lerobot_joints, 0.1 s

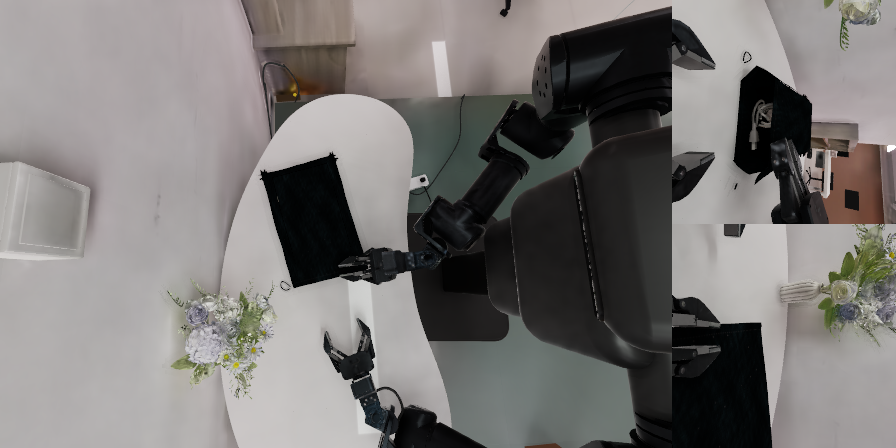R joints 22 -15 47 -107 -8 8 -42, 306 -2 96, 91 11 -40, 12 -99 1, 18. L joints 12 34 -22 -78 16 -24 -47, 317 139 60, 35 -89 -28, -93 -37 0, 80. Camera 333 23 894, 0 -18 -98, -100 1 0
{"right_j1.pos": 21.8, "right_j2.pos": -14.8, "right_j3.pos": 46.5, "right_j4.pos": -106.9, "right_j5.pos": -7.8, "right_j6.pos": 8.4, "right_j7.pos": -42.1, "right_grip.pos": 17, "left_j1.pos": 12.1, "left_j2.pos": 34.0, "left_j3.pos": -22.4, "left_j4.pos": -78.3, "left_j5.pos": 15.7, "left_j6.pos": -24.4, "left_j7.pos": -47.5, "left_grip.pos": 75}

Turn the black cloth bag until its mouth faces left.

{"right_j1.pos": 21.5, "right_j2.pos": -14.8, "right_j3.pos": 46.4, "right_j4.pos": -107.1, "right_j5.pos": -8.0, "right_j6.pos": 8.2, "right_j7.pos": -42.0, "right_grip.pos": 0, "left_j1.pos": 12.1, "left_j2.pos": 34.0, "left_j3.pos": -22.4, "left_j4.pos": -78.3, "left_j5.pos": 15.7, "left_j6.pos": -24.4, "left_j7.pos": -47.5, "left_grip.pos": 75}
